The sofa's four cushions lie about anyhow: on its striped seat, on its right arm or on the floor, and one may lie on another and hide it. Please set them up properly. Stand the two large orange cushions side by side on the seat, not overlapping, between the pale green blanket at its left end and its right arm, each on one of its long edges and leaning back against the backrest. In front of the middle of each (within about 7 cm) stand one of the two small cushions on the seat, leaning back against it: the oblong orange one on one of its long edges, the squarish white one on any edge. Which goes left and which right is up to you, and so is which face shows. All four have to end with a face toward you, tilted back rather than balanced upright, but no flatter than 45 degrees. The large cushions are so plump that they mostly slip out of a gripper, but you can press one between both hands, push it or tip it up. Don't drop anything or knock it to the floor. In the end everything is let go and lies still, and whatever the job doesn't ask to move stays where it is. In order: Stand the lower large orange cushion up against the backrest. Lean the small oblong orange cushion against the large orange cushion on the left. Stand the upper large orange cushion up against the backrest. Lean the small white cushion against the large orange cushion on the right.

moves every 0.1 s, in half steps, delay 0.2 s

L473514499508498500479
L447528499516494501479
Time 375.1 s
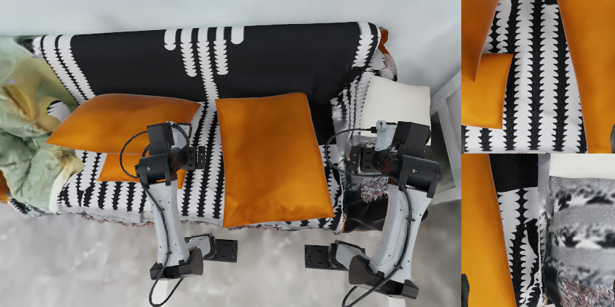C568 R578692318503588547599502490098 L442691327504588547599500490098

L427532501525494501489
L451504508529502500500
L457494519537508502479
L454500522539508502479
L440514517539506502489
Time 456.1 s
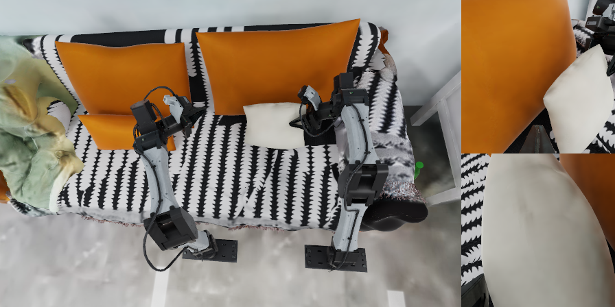C568 R530715366419555517538528588072 L456682362581523554556498417000

R502490498
R502490498
R502490498
R502490498
R502490498
R502490498
R502490498
R500490498
R500490498
R502504518503502505500
R502518538506504509500
R503532554509508512500
R504542567511510514500
R502542559511508514500
R502542551511506512500
R502542536508504511500
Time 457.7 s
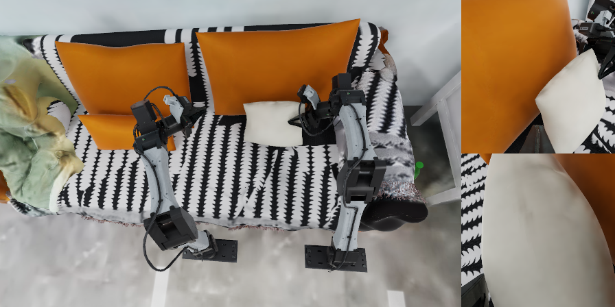C568 R530720371418553520539527588072 L457682362581523554556498417000

R501542524506504509500
R502542518504502507500
R501542516504502507500
R503550516505502503500
R505562515
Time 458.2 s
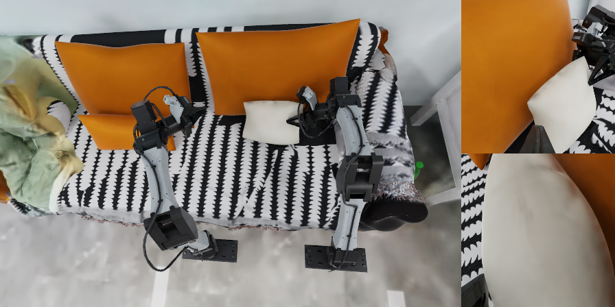C568 R530726375416550522539527588072 L457682362581523554556498417000

R509560514
R513560514500504492500
R513560512499506488526
R513560512499506488526
R513560512501506485515
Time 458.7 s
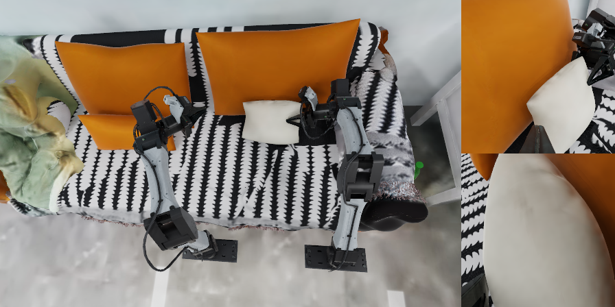C568 R529726376413543522537529588077 L457682362581523554556498417000

R511540512502504489500
R508532511502502491500
R508528511503502493500
R525516501503502493500
R543500493503502493500
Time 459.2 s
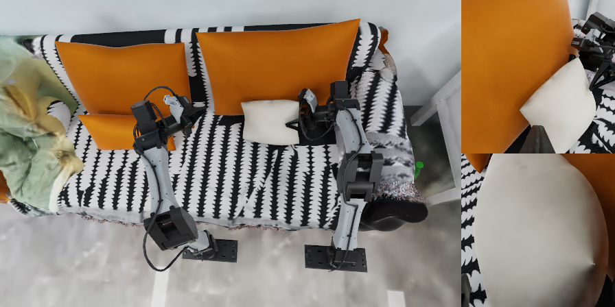C568 R530731376414546523539528588097 L457682362581523554556498417000

R558486486501502494500
R567474480
R574462472
R570460463
R572450454
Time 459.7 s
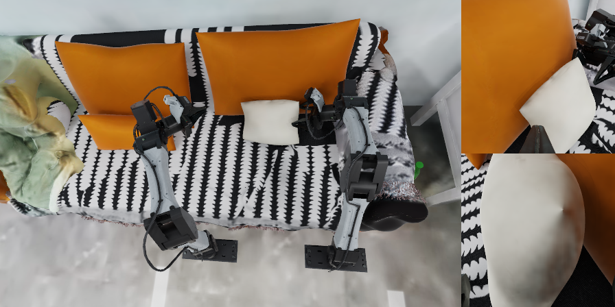C568 R537728375415547525540525588097 L457682362581523554556498417000

R573442448
R550462457494498501500
R524490466491496504500
R503514475487496505500
R495516485491496504500
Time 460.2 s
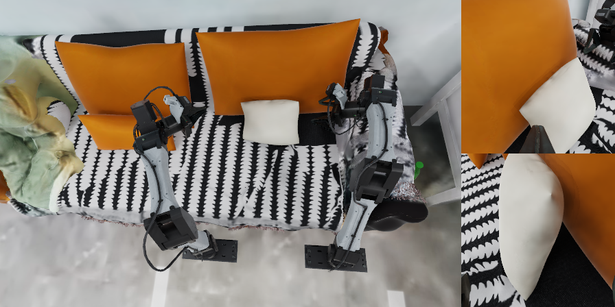C568 R552716371417548528542520588097 L457682362581523554556498417000

R494512491493498504500
R496510493495498503500
R496510493493500504500
R496510493493500504500
R496510493493500504500
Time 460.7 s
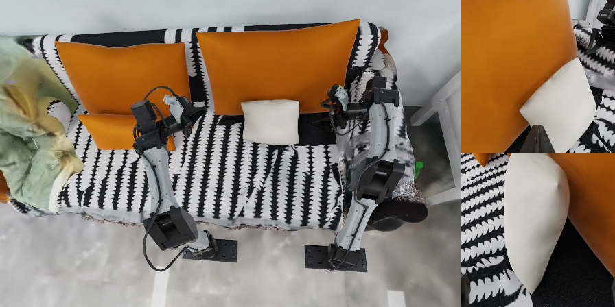C568 R552717369417549526541522588097 L457682362581523554556498417000

R496510493493500504500
R494510493493500504500
R496512493493500504500
R496510493493500504500
R496510493493500504500
R494512493493500504500
R497510495493500504500
R496510493493500504500
R496510493493500504500
R496510493493500504500
R496512493493500504500
R496510493493500504500
R496510493493500504500
R496510493493500504500
R497510495493500504500
R496512493493500504500
R497512495495500503500
R497512495495500503500
R497508496
R498506498
R498506498
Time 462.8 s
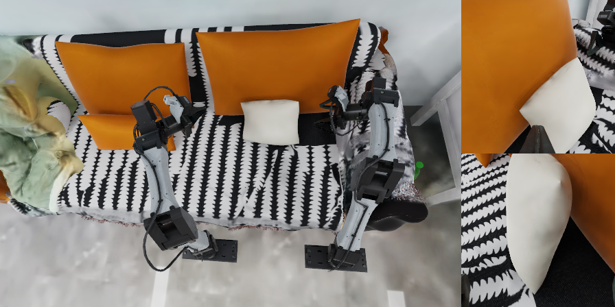C568 R552717368416548525541524588097 L457682362581523554556498417000

R500506498 L500500500500500500540
R500506498 L500500500500500500540
R498508498 L500500500500500500540
R498506498 L500500500500500500540
R498506498 L500500500500500500540
R500508498 L500500500500500500531
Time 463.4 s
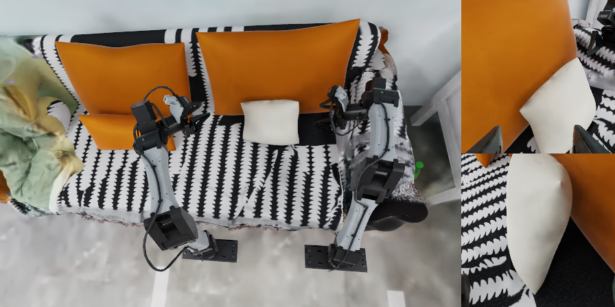C568 R552717368416548525540524588097 L457682362581523554556498417048

R500506498 L500500500500500500515
R498506498 L500500500500500500506
R498506498
R500508498
R500506498
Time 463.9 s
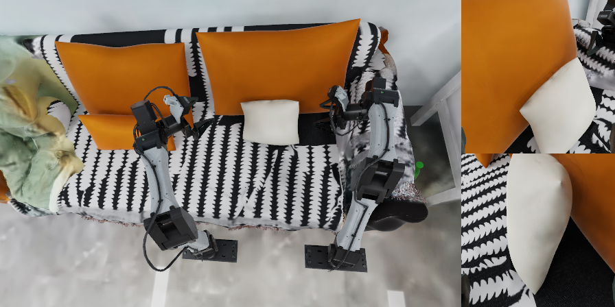C568 R552717368416548525540524588097 L457682362581523554556498417098

R500508498
R498506498
R498506498
R500506498
R500506498
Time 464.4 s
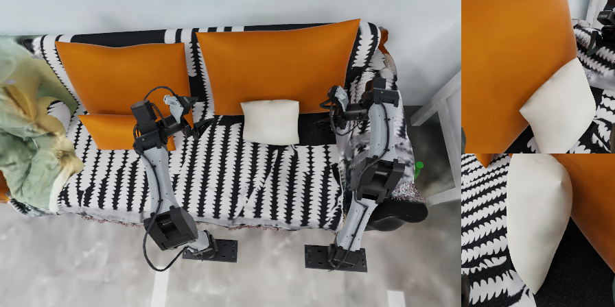C568 R552717368416548525540524588097 L457682362581523554556498417098

R498506498
R500506498
R498508498
R498506498
R500506498
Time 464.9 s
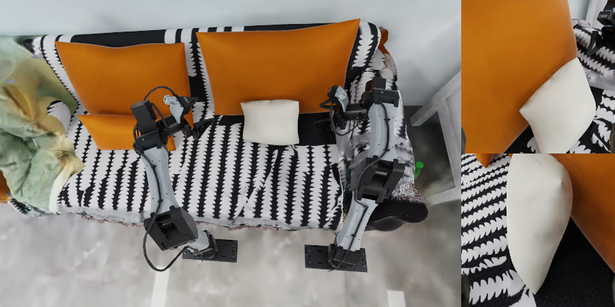C568 R552717368416548525540524588097 L457682362581523554556498417098

R500506498
R500506498
R498508498
R500506498
R500508498
R500508498
R498508498
R498506498
R500508498
R500508498
R498508498
R500506498
R500508498
R500508498
R498508498
R498508498
R500508498
R500508498
R500508498
R498506498
R500508498
R500506498
R500506498
R500506498
R500506498
done
